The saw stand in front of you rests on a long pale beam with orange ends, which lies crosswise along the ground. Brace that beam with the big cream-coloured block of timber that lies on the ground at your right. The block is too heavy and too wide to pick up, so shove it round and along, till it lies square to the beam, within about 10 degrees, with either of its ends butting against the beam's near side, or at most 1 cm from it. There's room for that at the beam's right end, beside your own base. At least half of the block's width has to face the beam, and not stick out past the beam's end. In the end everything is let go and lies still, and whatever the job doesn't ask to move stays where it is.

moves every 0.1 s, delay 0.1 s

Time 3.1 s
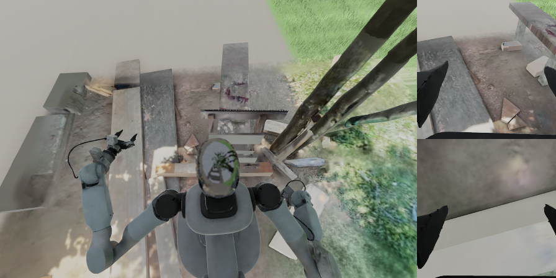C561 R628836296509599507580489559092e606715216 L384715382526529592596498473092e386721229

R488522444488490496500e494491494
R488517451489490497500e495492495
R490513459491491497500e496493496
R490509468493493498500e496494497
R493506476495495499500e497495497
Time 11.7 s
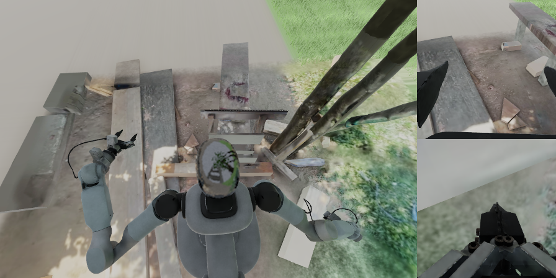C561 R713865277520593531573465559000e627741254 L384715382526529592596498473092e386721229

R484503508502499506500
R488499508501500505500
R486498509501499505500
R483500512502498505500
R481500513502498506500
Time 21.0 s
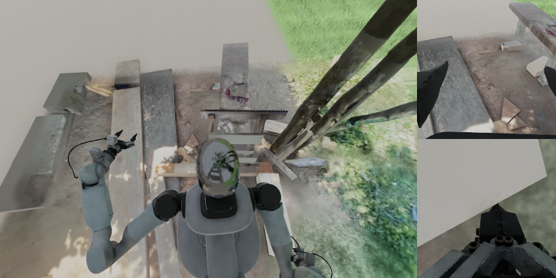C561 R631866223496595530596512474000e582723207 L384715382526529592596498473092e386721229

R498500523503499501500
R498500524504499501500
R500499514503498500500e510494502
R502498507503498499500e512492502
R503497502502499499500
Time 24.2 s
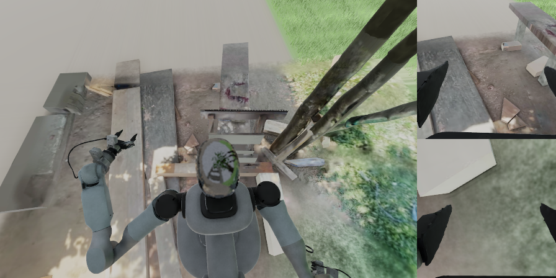C561 R641835208497596529596510475088e590694206 L384715382526529592596498473092e386721229

hold
hold
hold
hold
hold
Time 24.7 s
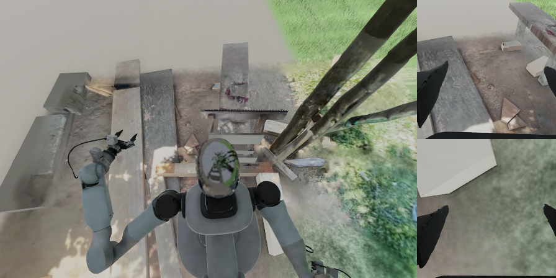C561 R640835208497596529596510475091e590693206 L384715382526529592596498473092e386721229

hold
hold
hold
hold
hold
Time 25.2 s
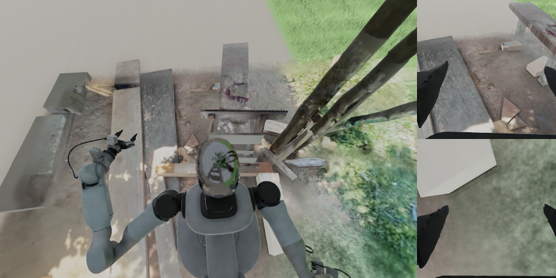C561 R640835208497596529596510475091e590693206 L384715382526529592596498473092e386721229

hold
hold
hold
hold
hold
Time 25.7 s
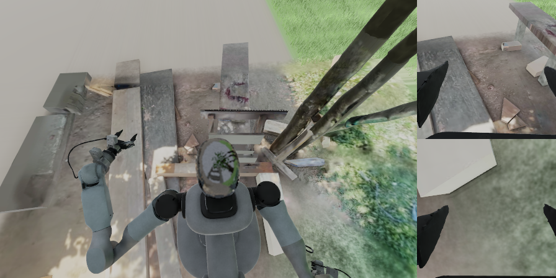C561 R640835208497596529596510475091e590693206 L384715382526529592596498473092e386721229

done
